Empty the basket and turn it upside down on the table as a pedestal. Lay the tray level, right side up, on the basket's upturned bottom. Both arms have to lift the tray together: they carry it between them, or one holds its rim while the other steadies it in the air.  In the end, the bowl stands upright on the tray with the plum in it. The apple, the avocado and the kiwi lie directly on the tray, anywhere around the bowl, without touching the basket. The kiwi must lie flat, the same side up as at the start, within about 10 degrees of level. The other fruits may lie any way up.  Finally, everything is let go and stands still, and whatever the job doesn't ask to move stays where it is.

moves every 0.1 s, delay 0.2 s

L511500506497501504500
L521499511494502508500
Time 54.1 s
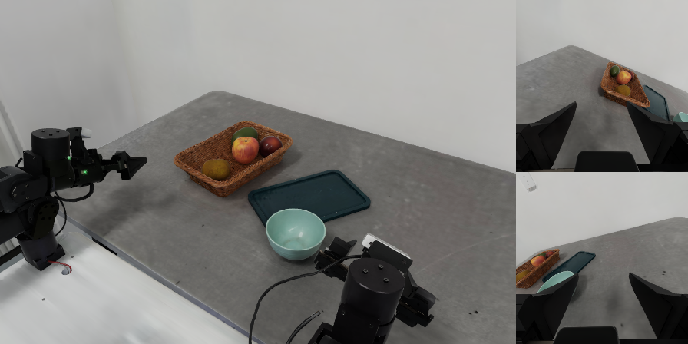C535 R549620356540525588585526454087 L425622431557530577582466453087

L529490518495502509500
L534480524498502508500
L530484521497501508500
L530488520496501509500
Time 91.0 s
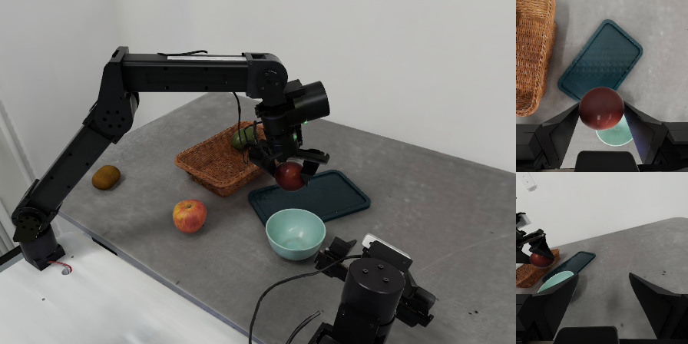C535 R549620356540525588585526454087 L515620409521595522585493448069

L501511471498513506500
L500519474498512505500
L500526478499510504500
L501524483499507504500
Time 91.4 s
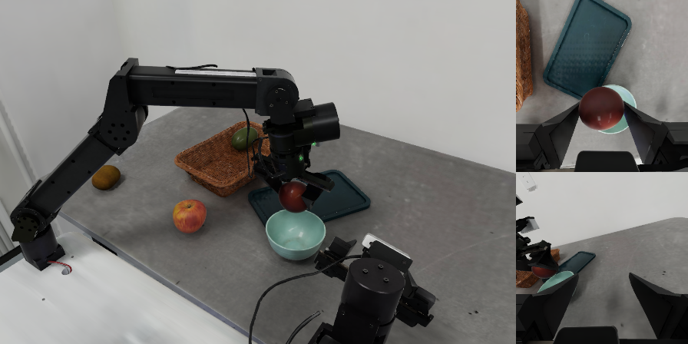C535 R549620356540525588585526454087 L517624398518597518575498434069

L501525489499505502500
L500527495
L500523498
L502515499
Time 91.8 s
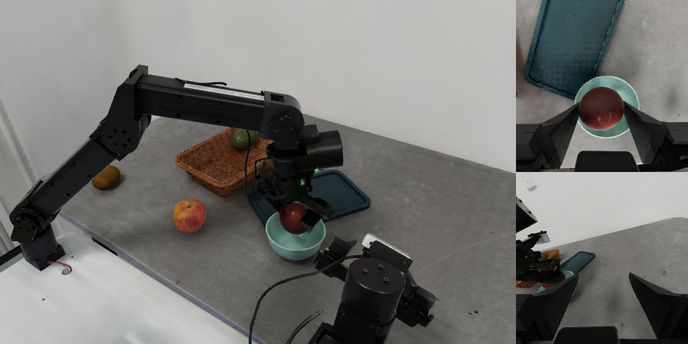C535 R549620356540525588585526454087 L517635393515597517570502429069

L501507499
L500502499
L499499499499500500514
L499498499499500500511
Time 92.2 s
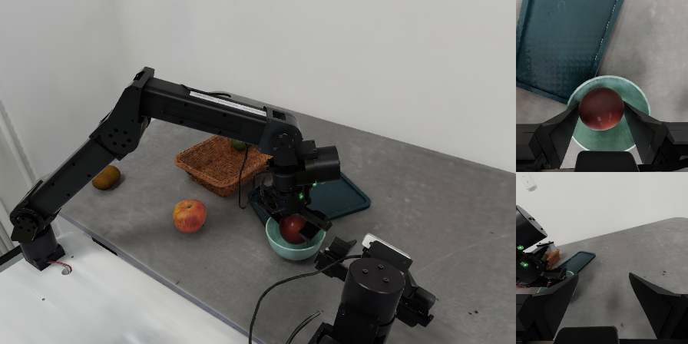C535 R549620356540525588585526454087 L517641393516597517570501428069

L499498499499500500507
L498498499
L498498499
L498498499
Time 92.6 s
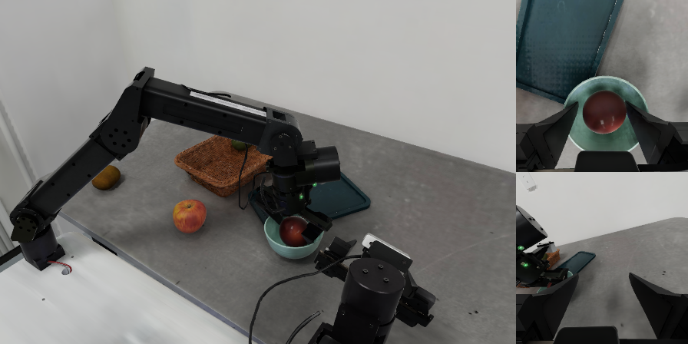C535 R549620356540525588585526454087 L517641393516597517570501428079

L497486498
L497473497
L494459500500501501500
L491453503
L485465516501502502500
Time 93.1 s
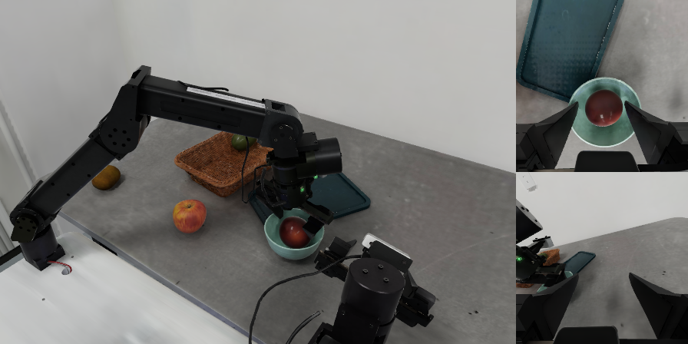C535 R549620356540525588585526454087 L517635393516597517570501428079

L481479528503503502500
L483489532503503502500
L486495533504504501500
L487498533504505501500
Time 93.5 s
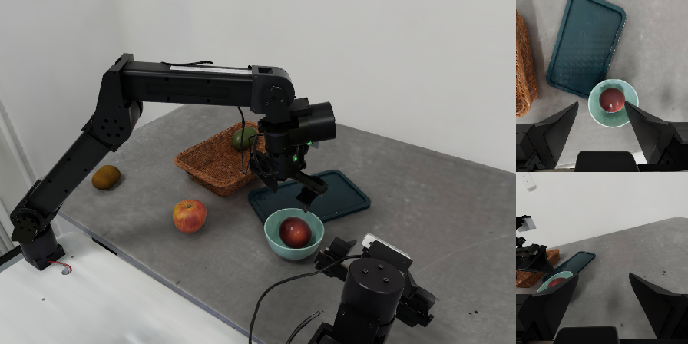C535 R549620356540525588585526454087 L513622399516597518569502427079

L487499534504505500500
L487499536505504500500
L487498536505504500500
L488498535505505500500
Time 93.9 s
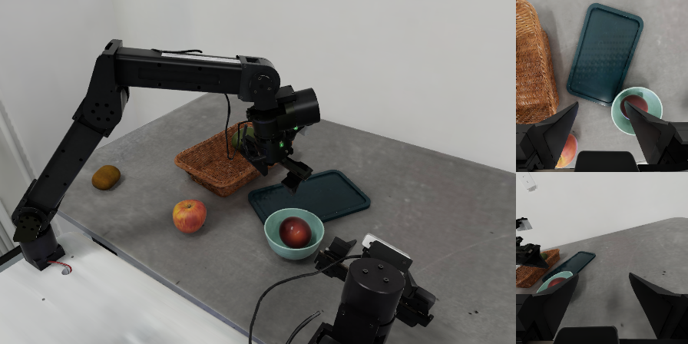C535 R549620356540525588585526454087 L508622412516596522566506425079

L487498535504505500500
L487498535504505499500
L487498534504505499500
L488498535504505499496
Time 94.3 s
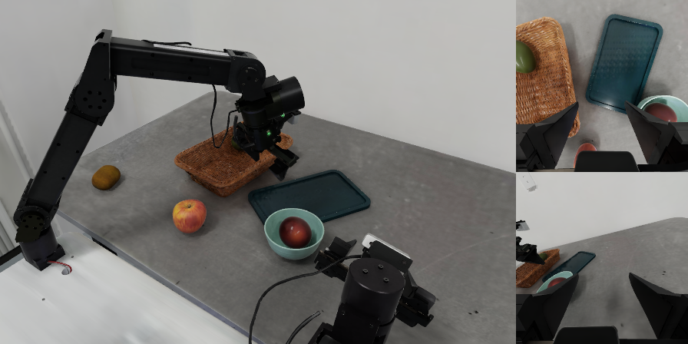C535 R549620356540525588585526454087 L503622426517595527562511423079

L488498535504505500500
L488499533504505500500
L488499533504505500500
L488498534504505499500
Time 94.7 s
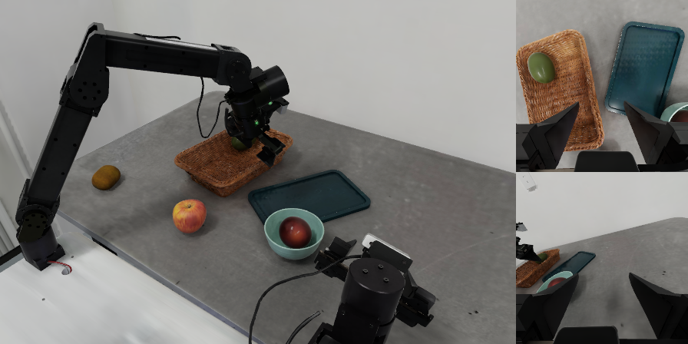C535 R549620356540525588585526454087 L498622440519593531559515421077

L488498534504505499500
L488498534504505499500
L489499533504505499500
L490499532503506499500
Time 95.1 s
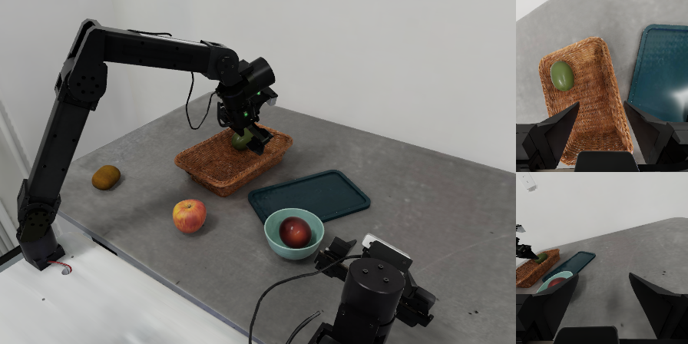C535 R549620356540525588585526454087 L492622454519591536556520419077

L491499530503506499500
L492500526502505499500
L495501521502504499500
L497501516501504499500
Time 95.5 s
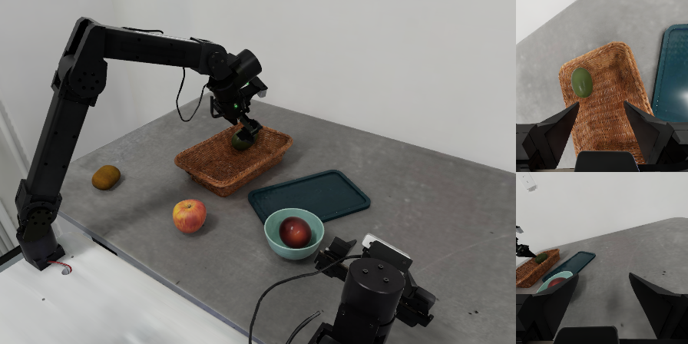C535 R549620356540525588585526454087 L487622467521589540553524418077

L499499511501504499500
L500499509500503498500
L500499508500503498500
L501500507
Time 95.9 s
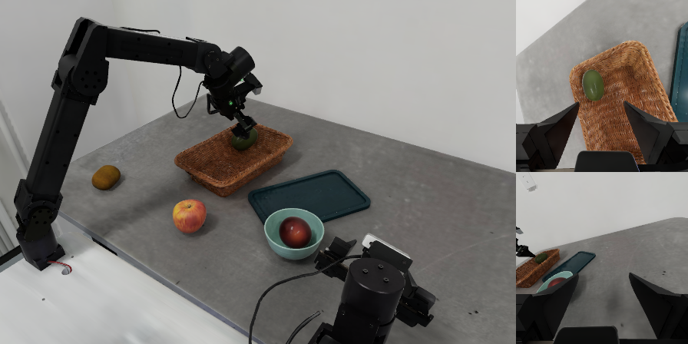C535 R549620356540525588585526454087 L485622474521588542550527418077

L501500506
L501500506
L501499506500502498500
L501499505
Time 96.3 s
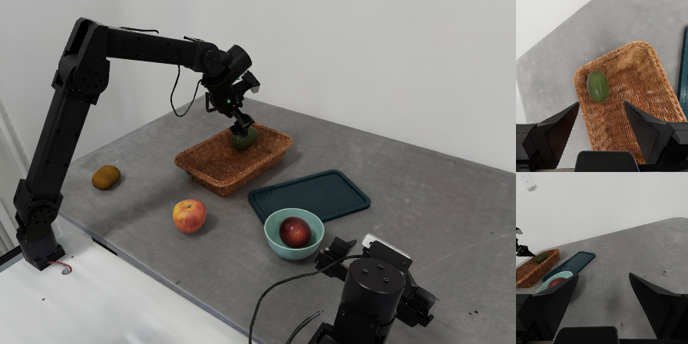C535 R549620356540525588585526454087 L484622477522588543549528418077

L502499502
L503500499
L504500498
L504500498
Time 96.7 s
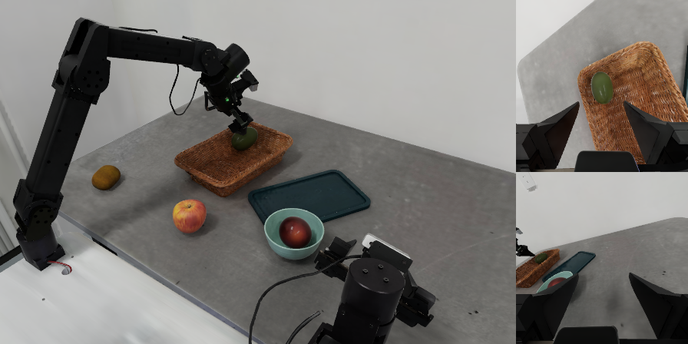C535 R549620356540525588585526454087 L483622479522587543549528418077

L503500498
L503500498
L502500499
L502500499
L502500498
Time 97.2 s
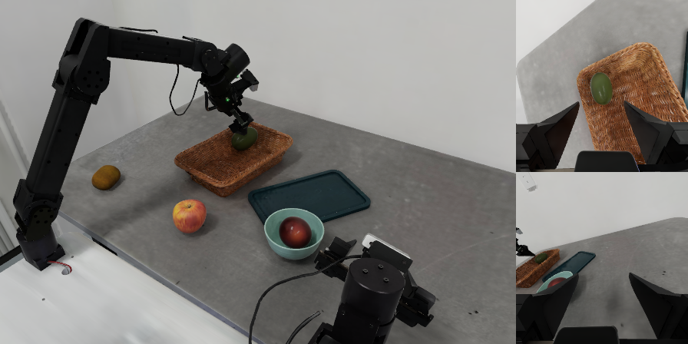C535 R549620356540525588585526454087 L483622479523587543549528417077

L502500499
hold
L501500498
L501500498
L501500498
L501500498
L501500498
L503509502
L506518507499502500500
L508526511
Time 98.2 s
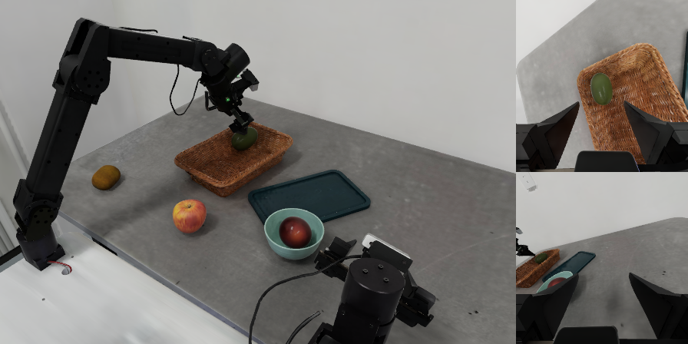C535 R549620356540525588585526454087 L483622479523587543549528417077

L509528513
L510526514
L510526514
L509521512
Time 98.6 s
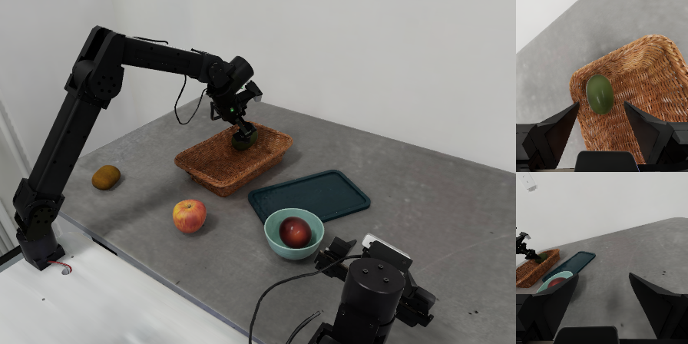C535 R549620356540525588585526454087 L486632483523588542548527416077

L508517510
L505509506
L501504503
L499502501500500500494
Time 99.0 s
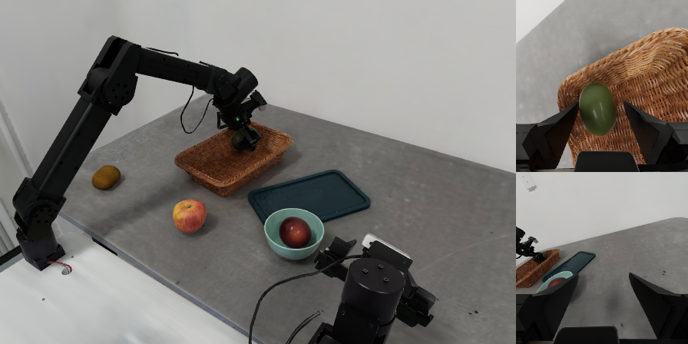C535 R549620356540525588585526454087 L489640487524588541547527416076

L499502501500500500494
L499502501500500500488
L499502500500500500488
L499502500500500500488
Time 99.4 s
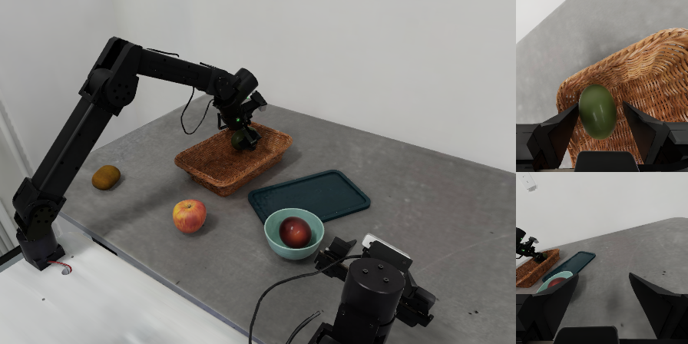C535 R549620356540525588585526454087 L489640488525587542547527416069

L500502498499500500488
L500502498499500500488
L500502498499500501488
L500501498500500501494
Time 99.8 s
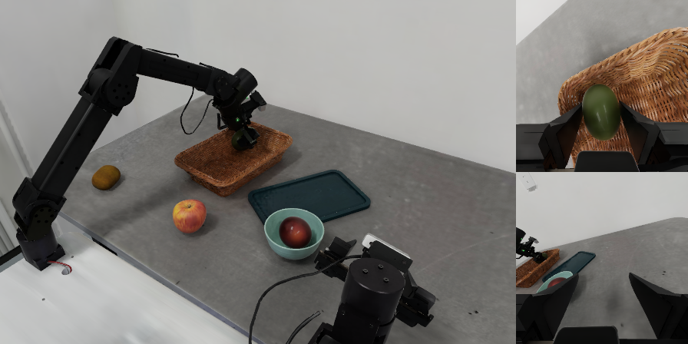C535 R549620356540525588585526454087 L489640488525587542548527416058

L500502498499500500494
L499493497499500500494
L498484496499500500504
L497472494
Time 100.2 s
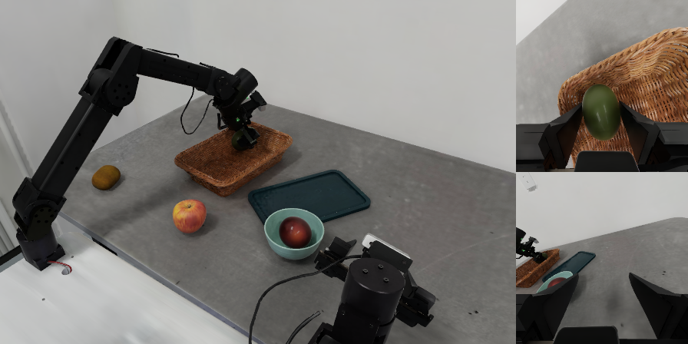C535 R549620356540525588585526454087 L489640488524587542548527416058

L499462494
L500464495
L499472495
L499485496
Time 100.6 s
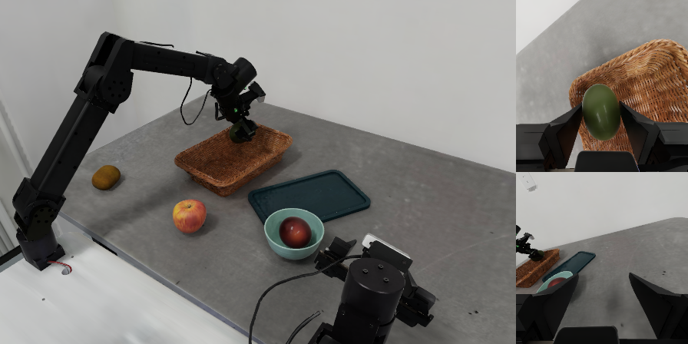C535 R549620356540525588585526454087 L488632487524588542547527416058

L500492497
L501495499
L501495499
L502495499
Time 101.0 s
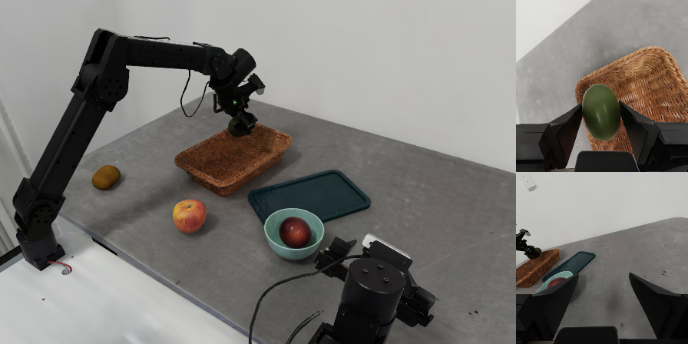C535 R549620356540525588585526454087 L487628486523588541547527416058

L502495500
L501495500
L502494499
L502495500
L501495500
L501495499
L501495500
L502495500
L488491499501497499500
L474488499501494499500
L465484501501492499500
L463483504502491498500
L463485502501491499500
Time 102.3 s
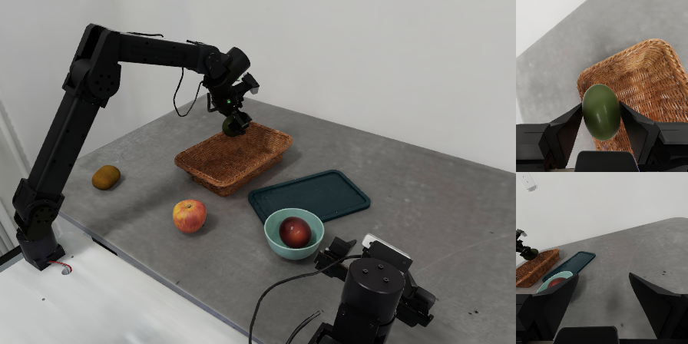C535 R549620356540525588585526454087 L481626484522588541549527417058

L464486501501491499500
L463486500501491499500
L462486501501491499500
L477490502502494499500
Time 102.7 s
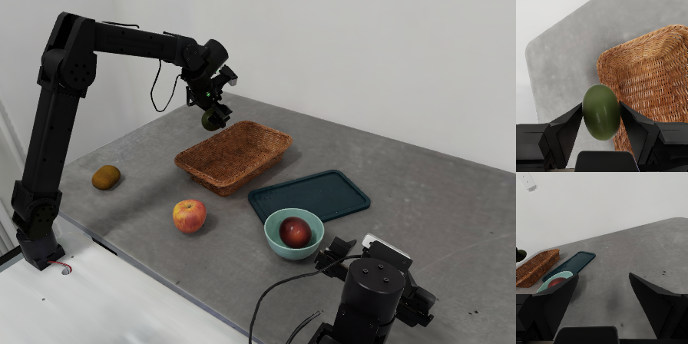C535 R549620356540525588585526454087 L467621484517588544558527423058

L476492501502494499500
L470494499501493499500
L462491500501491499500
L476491502501493499500
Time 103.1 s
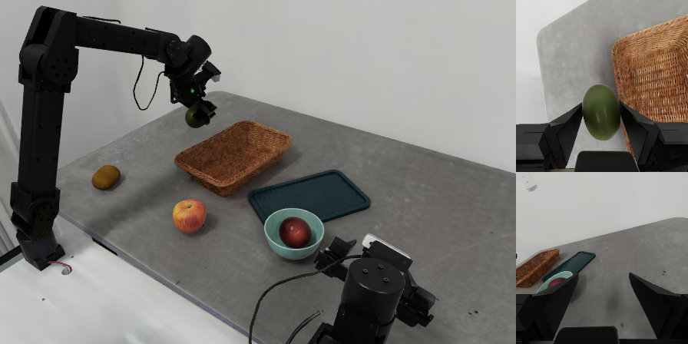C535 R549620356540525588585526454087 L456619484513588545564527428058

L477495500501494499500
L470499498501493499500
L461498499501491499500
L476496502501494499500
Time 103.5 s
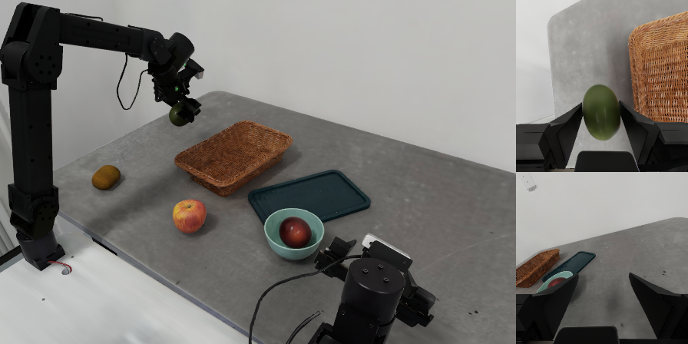C535 R549620356540525588585526454087 L444618484509588546570527434058

L478499501501494499500
L471503499501493499500
L462505500501491499500
L477501501502494498500
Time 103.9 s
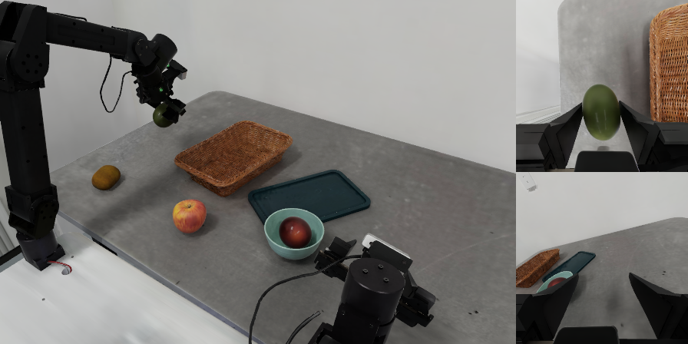C535 R549620356540525588585526454087 L433619483505588547575527440058

L479503501502495498500
L474506500502494498500
L465509501501492499500
L478504501502495499500
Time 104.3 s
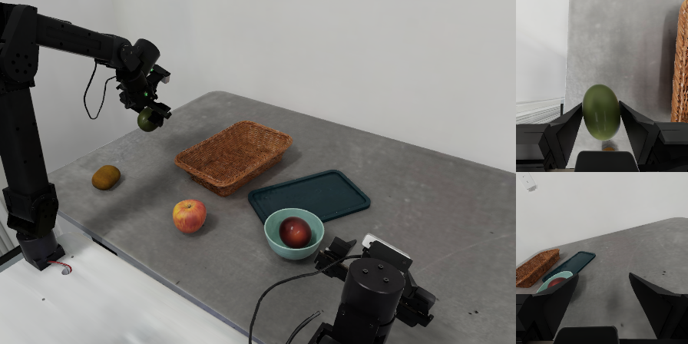C535 R549620356540525588585526454087 L422622483501588547581527448058

L480504501502495499500
L474506501502494499500
L464510501501492500500
L478505501502496500500
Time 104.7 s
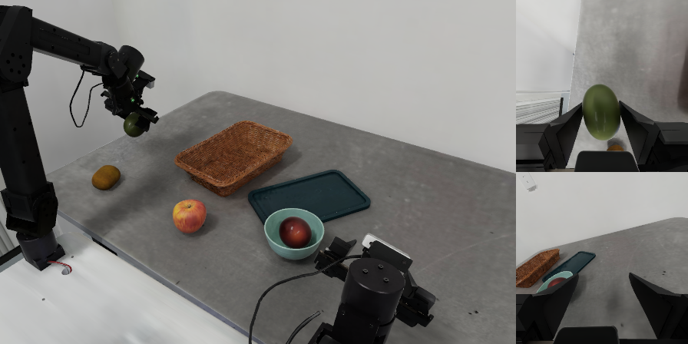C535 R549620356540525588585526454087 L411626483498588547585527455058

L482508501502497499500
L478514501502496499500
L474516501501494500500
L484520502502496500500
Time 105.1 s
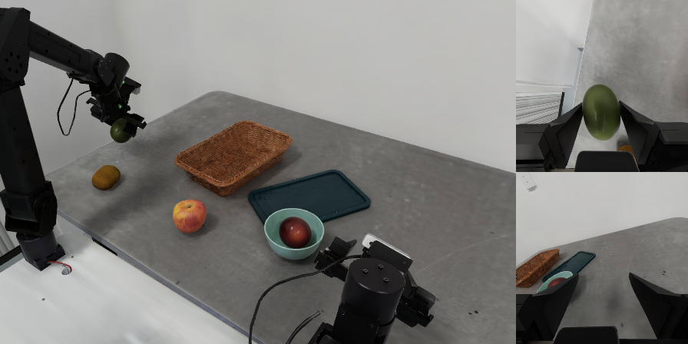C535 R549620356540525588585526454087 L401630482494588547588527462058

L493524502
L498522502
L499514503
L501504504
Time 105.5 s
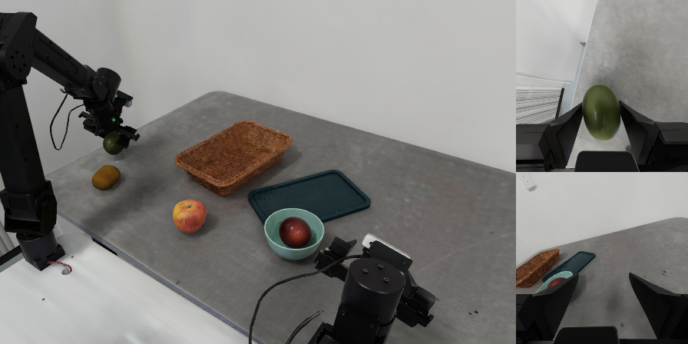C535 R549620356540525588585526454087 L395640481492588547590527466058

L501500502
L500498501501500500514
L500498501501500500514
L500498500500500500510
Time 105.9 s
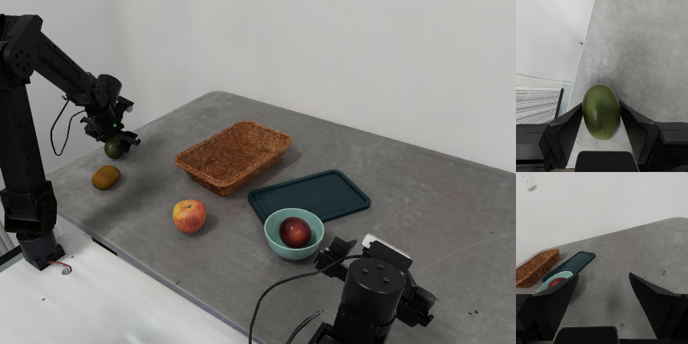C535 R549620356540525588585526454087 L395642482492588548590527466059

hold
hold
hold
hold
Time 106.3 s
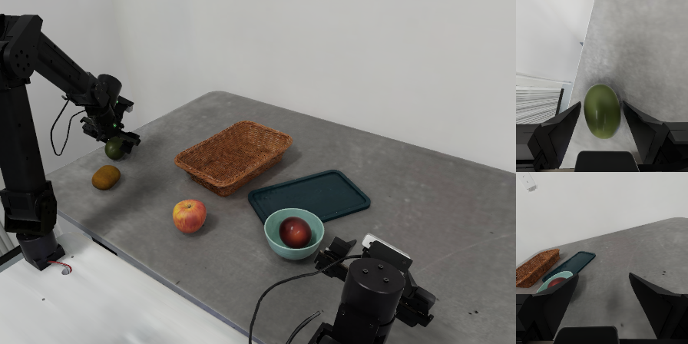C535 R549620356540525588585526454087 L395642482492588548590527466070

L502487494
L503475487
L509464481499501498500
L514461477497501497500
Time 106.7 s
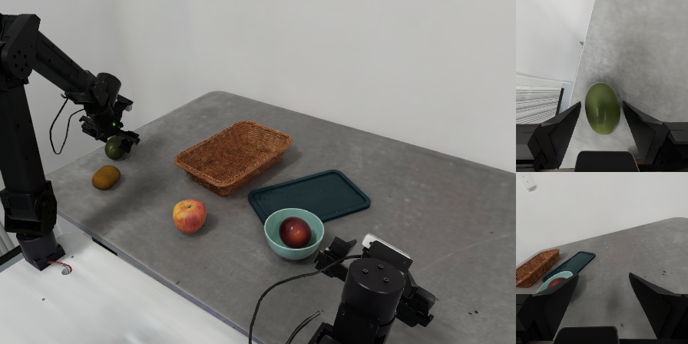C535 R549620356540525588585526454087 L395640481492588548590527466070

L525472483493503493496
L533483489490505491500
L530493493490504491500
L532497495490504490500
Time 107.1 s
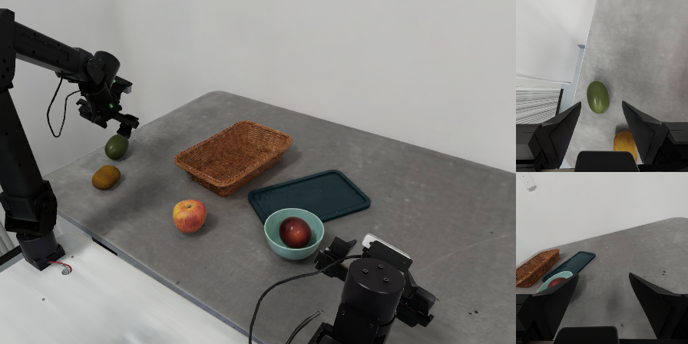C535 R549620356540525588585526454087 L401626476497589545590522462069

L536499499489505489500
L532500499490505490500
L532499499490505490494
L535498499488505489494
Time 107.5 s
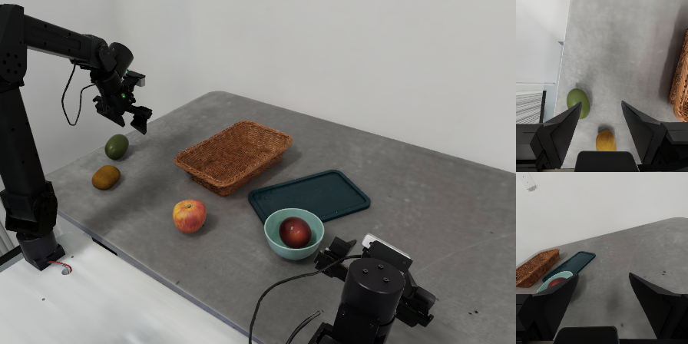C535 R549620356540525588585526454087 L413624476510594534589507454068

L532499499490505490495
L533499498489505490494
L536499499489505490495
L532499499490505491500
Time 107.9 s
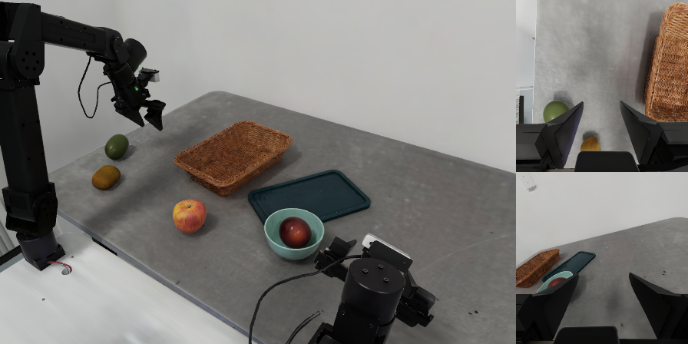C535 R549620356540525588585526454087 L425624478523595522585491449061

L533499497489505490500
L535498499488505489500
L531498498490505490500
L528499496490505491494
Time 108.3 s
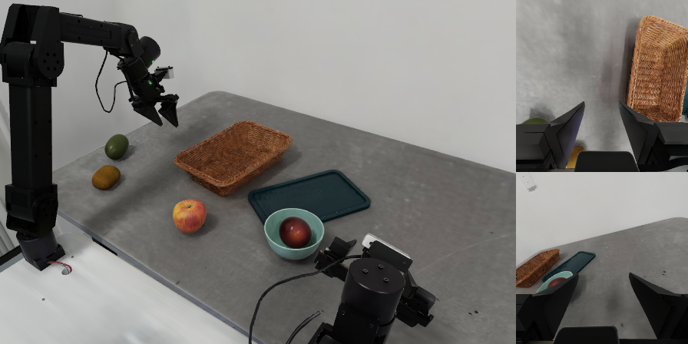C535 R549620356540525588585526454087 L435623479534594511581477446057

L525498497491504493494
L523499498492504493495
L519500496493503494500
L514500496494502495500
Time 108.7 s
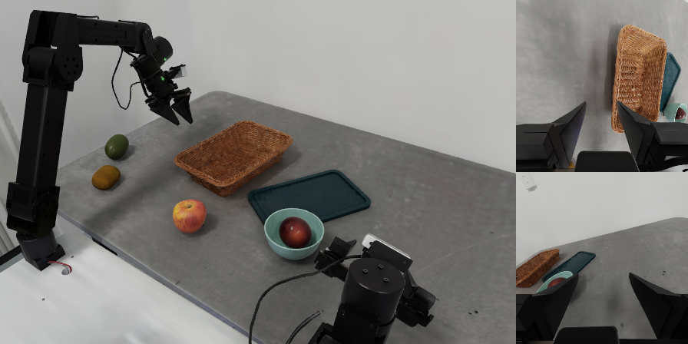C535 R549620356540525588585526454087 L447622481545589498574462445052

L512500497495502496500
L511499497495502497500
L510500497496502497500
L510500496496502497500
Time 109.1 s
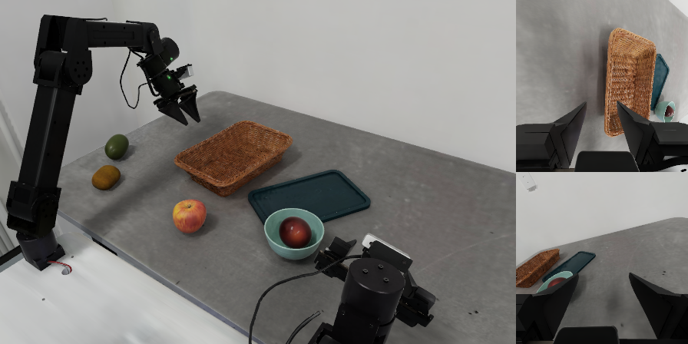C535 R549620356540525588585526454087 L452622481549587492571455446051

L510500497496502497500
L510500498496502497500
L507501497496502498500
L504501496497501498500
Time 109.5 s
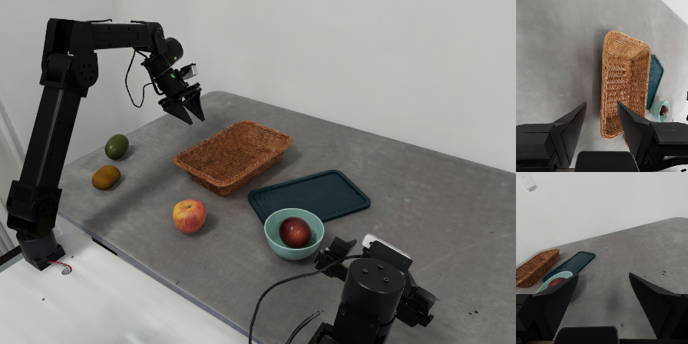C535 R549620356540525588585526454087 L455622481552585489569452446051

L502501496
L501501497
L501501497
L502501497
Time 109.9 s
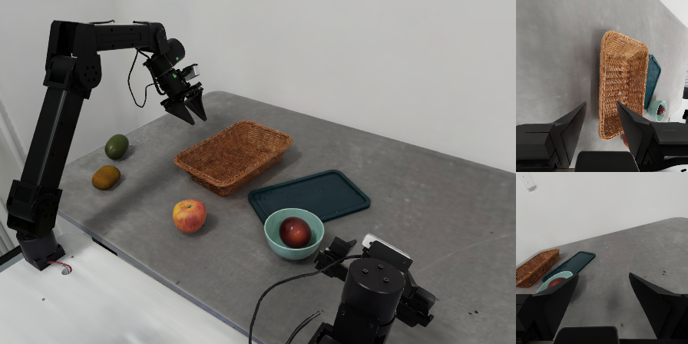C535 R549620356540525588585526454087 L456622481552584487568450446051

L502501497
L502501497
L502500497
L502500497
L502500497
L502500498
L502500498
L501500498
L501500498
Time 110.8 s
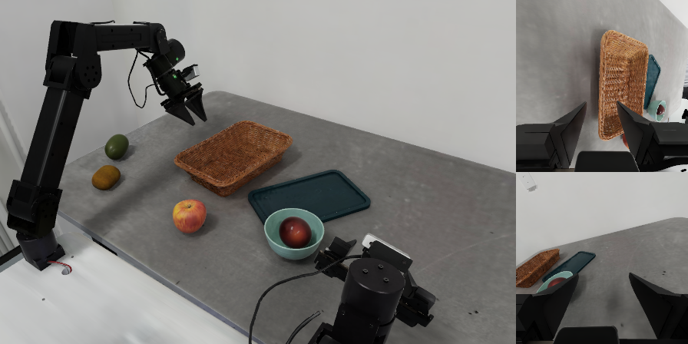C535 R549620356540525588585526454087 L456622481553584487568449446051

L506509498499502500500
L512517499499503500500
L517526499499504500500
L518529498500503499500
L517529497
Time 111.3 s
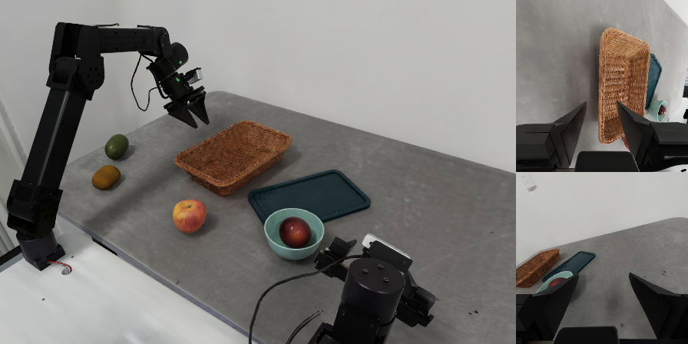C535 R549620356540525588585526454087 L459626481552584485567449445051

L516527497
L512518499
L509516498
L508516498
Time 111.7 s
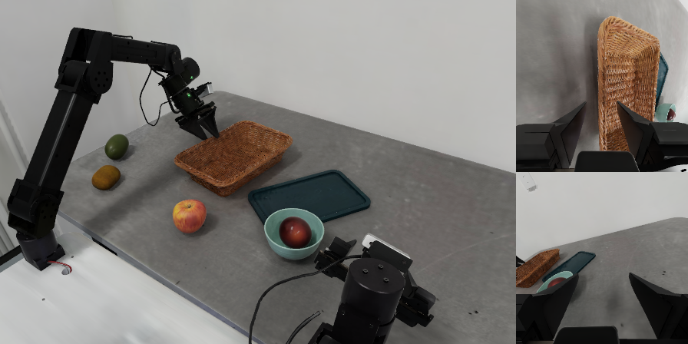C535 R549620356540525588585526454087 L465635480553584485565449443051

L506514498
L503509499
L500505499
L499504499499500501460
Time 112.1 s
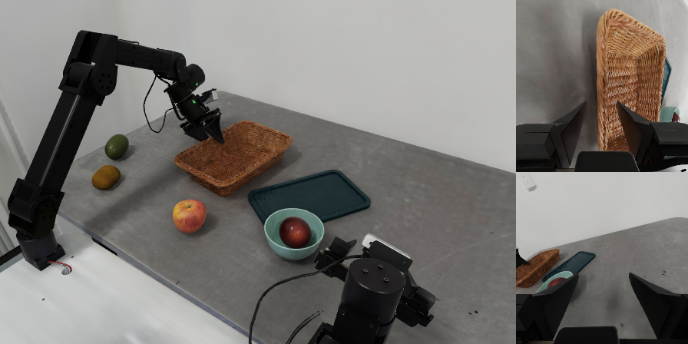C535 R549620356540525588585526454087 L468639479553583485564449443051

L499504499499500501460
L499504499499500501463
L499503499499500501483
L499503499499500501488
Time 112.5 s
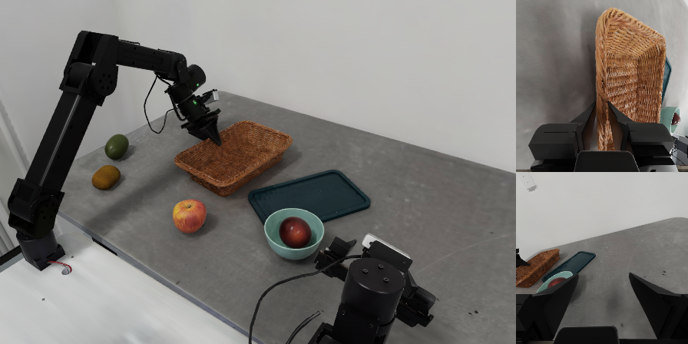C535 R549620356540525588585526454087 L468639479553583485564449443015

L499503499499500501488
L499503499499500501488
L499497499
L499490499
L499486499
